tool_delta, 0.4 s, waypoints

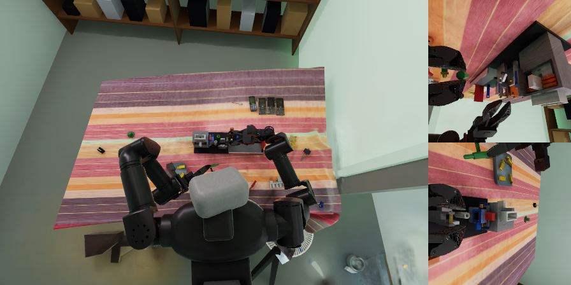R 56 1148 378, -86 51 9, 6 -7 100, 29. L -49 1173 217, 72 40 56, 36 -91 20, 15. Camera 1286, -1 96 30, 100 2 0

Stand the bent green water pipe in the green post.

R500492454480507491499 L522534511499514478485
